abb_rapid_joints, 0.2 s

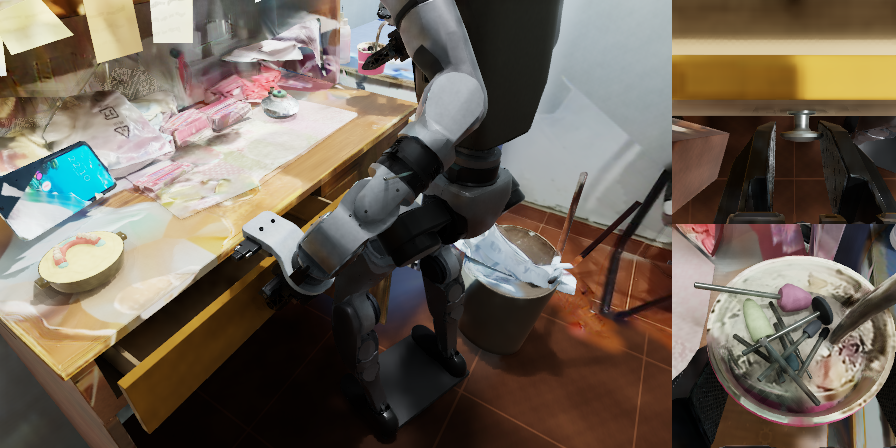R joints -16 -31 19 -41 59 61 -34, 274 -60 187, 74 35 -58, 44 -90 1, 68. L joints 38 13 56 29 -4 -3 -55, -60 381 39, 51 18 -84, 33 -94 0, 23. Camera -422 548 467, 63 -47 -62, -59 -81 0
T_ROB_R: MoveAbsJ [-15.7,-31.4,18.7,-41.1,58.9,61.0,-34.0], vmax, fine, tool0;
T_ROB_R: g_MoveTo 68.3;
T_ROB_L: MoveAbsJ [37.7,13.4,55.9,29.4,-4.3,-3.4,-54.8], vmax, fine, tool0;
T_ROB_L: g_MoveTo 22.9;

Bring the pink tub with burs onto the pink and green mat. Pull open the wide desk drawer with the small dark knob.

T_ROB_R: MoveAbsJ [-16.6,-31.9,21.8,-41.2,57.7,60.9,-31.4], vmax, fine, tool0;
T_ROB_R: g_MoveTo 27.4;
T_ROB_L: MoveAbsJ [38.5,13.0,56.1,31.1,-4.6,-4.8,-55.9], vmax, fine, tool0;
T_ROB_L: g_MoveTo 0.0;
